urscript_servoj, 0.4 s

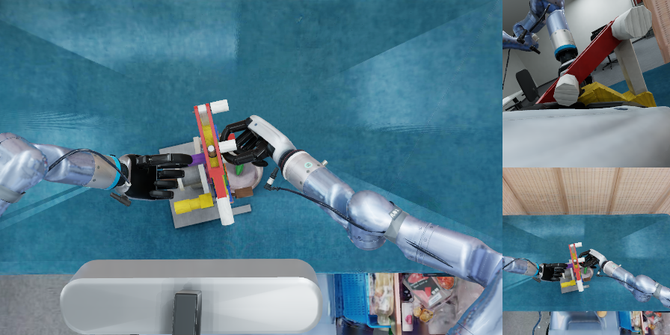R joints 61 -65 38 -106 27 22 -18, 409 28 283, -13 99 1, 89 12 -44, 0, tips -11 97 102, -31 98 134, -35 76 91, -47 74 74, -61 70 60. L joints -47 -75 -71 -77 -112 74 -298, 392 79 261, 43 -90 -1, 0 1 -100, 21, tips 7 96 115, 30 110 144, 31 83 91, 43 84 73, 56 79 58. Camera 235 -33 1152, 16 0 -99, 1 -100 0
servoj([1.0633, -1.1303, 0.6715, -1.8557, 0.4783, 0.3816, -0.3143]) # right
rq_move(255) # right
set_thumb([-0.011, 0.097, 0.102]) # right
set_index([-0.031, 0.098, 0.134]) # right
set_middle([-0.035, 0.076, 0.091]) # right
set_ring([-0.047, 0.074, 0.074]) # right
set_little([-0.061, 0.070, 0.060]) # right
servoj([-0.8235, -1.3044, -1.2463, -1.3459, -1.9545, 1.2899, -5.2079]) # left
rq_move(203) # left
set_thumb([0.007, 0.096, 0.115]) # left
set_index([0.030, 0.110, 0.144]) # left
set_middle([0.031, 0.083, 0.091]) # left
set_ring([0.043, 0.084, 0.073]) # left
set_little([0.056, 0.079, 0.058]) # left

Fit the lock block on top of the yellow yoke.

servoj([1.0629, -1.1303, 0.6722, -1.8573, 0.4777, 0.3828, -0.3138]) # right
set_index([-0.031, 0.099, 0.134]) # right
servoj([-0.8242, -1.3095, -1.2468, -1.3448, -1.9564, 1.2852, -5.2091]) # left
rq_move(138) # left
set_thumb([0.009, 0.093, 0.122]) # left
set_index([0.030, 0.120, 0.147]) # left
